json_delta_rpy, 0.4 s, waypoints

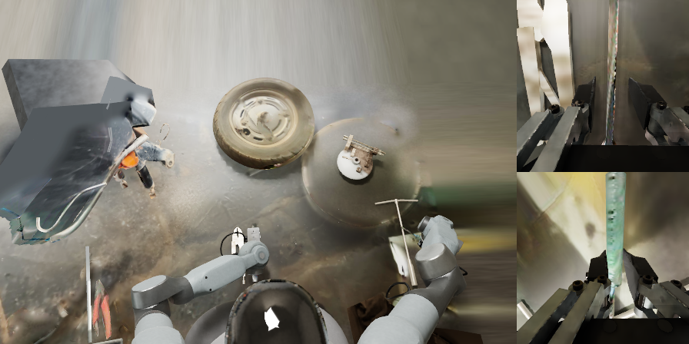R 389 -650 18, 9 -23 -97, -81 55 -21, 17. L 355 28 17, 18 0 -98, 0 -100 0, 33. Camera 70 24 1612, 37 -1 -93, -3 -100 0

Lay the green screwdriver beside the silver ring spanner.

{"right": {"position": {"x": -1.2, "y": 0.6, "z": 12.6}, "rotation": {"roll": -0.1, "pitch": -0.4, "yaw": 0.1}, "grip": 0.00}, "left": {"position": {"x": -0.2, "y": -0.3, "z": 12.3}, "rotation": {"roll": 0.0, "pitch": 0.0, "yaw": 0.1}, "grip": 0.37}}
